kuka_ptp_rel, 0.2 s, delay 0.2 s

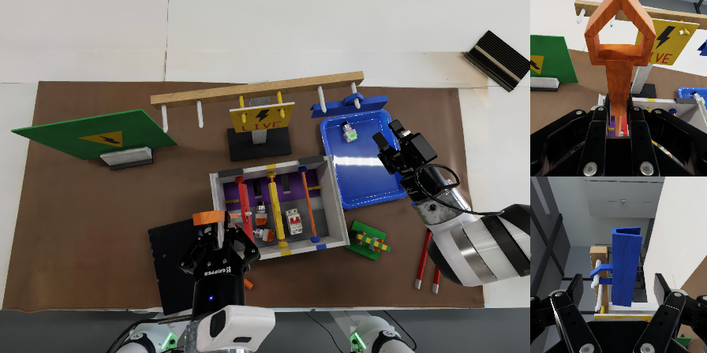R joints -9 -14 15 -134 139 140 -54, 635 -258 354, 85 52 -1, 0 -2 -100, 75. L joints 5 -43 -46 -132 12 141 -60, 439 90 407, 81 10 -58, 18 -98 8, 20. Camera 454 18 866, 15 -2 -99, 0 -100 2

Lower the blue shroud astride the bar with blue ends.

R: PTP_REL {A1 0.56, A2 0.08, A3 -0.53, A4 0.08, A5 0.00, A6 0.05, A7 -0.09}
R: GRIP(75.6)
L: PTP_REL {A1 -0.10, A2 -0.06, A3 0.07, A4 0.06, A5 -0.05, A6 -0.16, A7 0.05}
L: GRIP(0.3)
